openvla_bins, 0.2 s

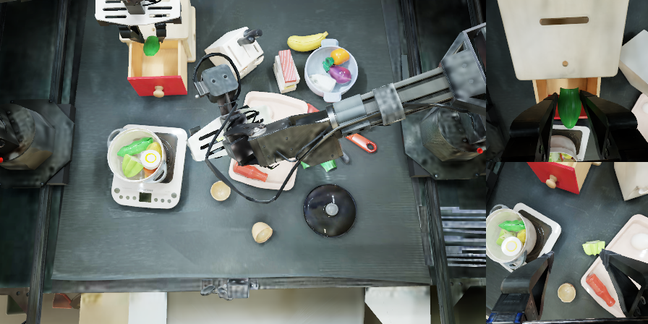R -57 -65 697, -40 -22 89, 87 -40 29, 61. L -191 -256 744, -1 11 99, 100 -4 2, 29. Camera 806, -1 -22 -97

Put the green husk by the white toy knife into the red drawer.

165 140 127 125 130 76 255 128 129 128 128 128 128 106
